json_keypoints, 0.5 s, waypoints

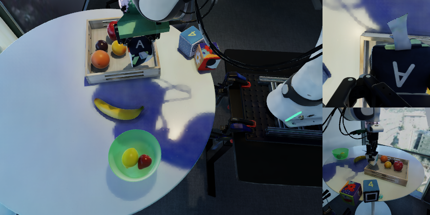R 570 -93 134, 1 -1 -100, 96 26 1, 71. Camera 465 406 676, 2 -45 -89, -100 -7 1
{"arm": {"points": [568.6, -92.5, 253.7, 525.9, -105.2, 133.3, 613.8, -81.2, 134.1]}}

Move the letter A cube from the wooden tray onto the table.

{"arm": {"points": [484.6, 14.0, 256.0, 462.2, -12.5, 135.9, 507.5, 40.9, 136.1]}}
